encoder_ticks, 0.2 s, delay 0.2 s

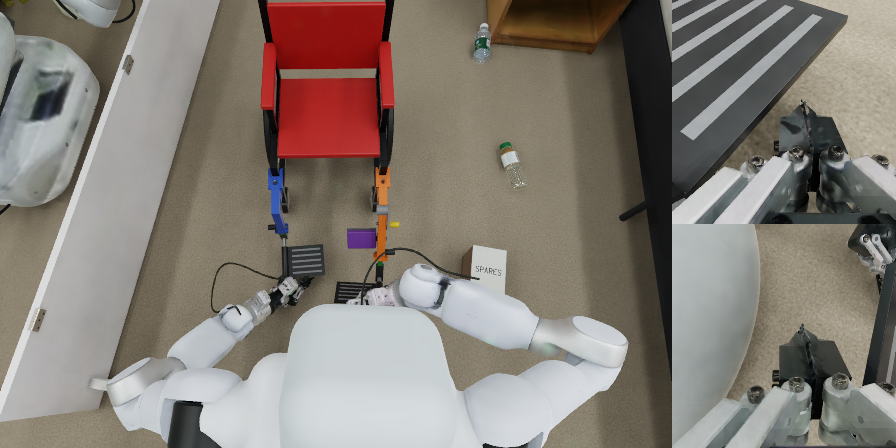R joints -22 41 -49 111 6 -25 -43, 240 0 194, -12 55 -83, 96 27 3, 0. L joints 56 -52 23 -66 -27 -24 14, 375 113 39, 58 -68 -45, -76 -65 1, 0. Camera 45 21 1440, 35 2 -94, 6 -100 0
1795,2513,1487,3311,2116,1765,1555,0,2680,1461,2315,1296,1745,1773,2208,0

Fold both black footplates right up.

1827,2552,1496,3291,2128,1728,1522,0,2788,1508,2250,1021,1704,1970,1977,0
